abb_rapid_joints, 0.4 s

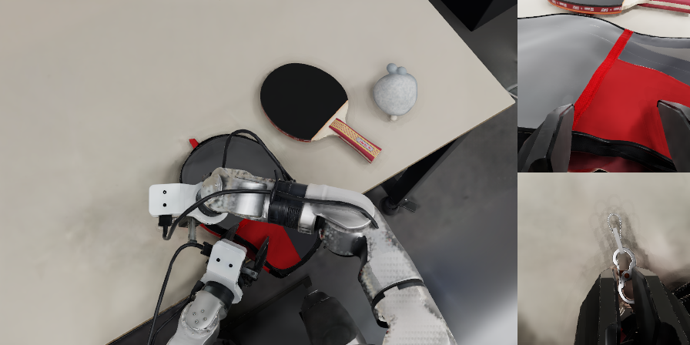R joints -66 -24 60 30 44 50 29, 356 -2 23, 24 47 -85, 88 -48 -2, 8. L joints -23 25 -53 -6 -34 20 -2, 270 -84 36, 49 -80 -35, -84 -54 5, 50. Camera 110 3 844, 29 -18 -94, -54 -84 0
T_ROB_R: MoveAbsJ [-65.6,-23.5,59.9,30.0,43.7,49.9,29.0], vmax, fine, tool0;
T_ROB_R: g_MoveTo 8.3;
T_ROB_L: MoveAbsJ [-22.7,25.1,-52.7,-6.2,-34.0,19.8,-1.8], vmax, fine, tool0;
T_ROB_L: g_MoveTo 50.1;

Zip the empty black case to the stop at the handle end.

T_ROB_R: MoveAbsJ [-66.5,-24.0,59.4,30.0,43.8,49.1,29.6], vmax, fine, tool0;
T_ROB_R: g_MoveTo 6.4;
T_ROB_L: MoveAbsJ [-22.5,25.6,-53.4,-5.6,-34.3,21.7,-1.7], vmax, fine, tool0;
T_ROB_L: g_MoveTo 50.0;
